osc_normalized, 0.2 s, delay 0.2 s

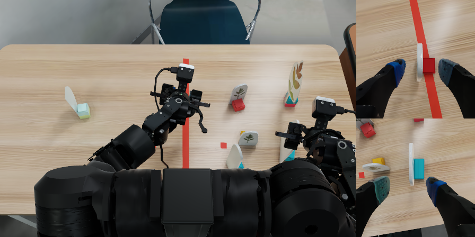R 239 -301 189, 58 -9 -81, -20 -98 -3, 45. L 421 -5 97, 71 -9 -70, -20 -98 -8, 44. Camera -105 11 940, 46 0 -89, -1 -100 0

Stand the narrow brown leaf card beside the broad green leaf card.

[0.000, 0.000, 0.000, 0.000, 0.000, 0.000, 0.01, -0.005, -0.014, 0.000, -0.010, 0.004, -0.003, 0.00]
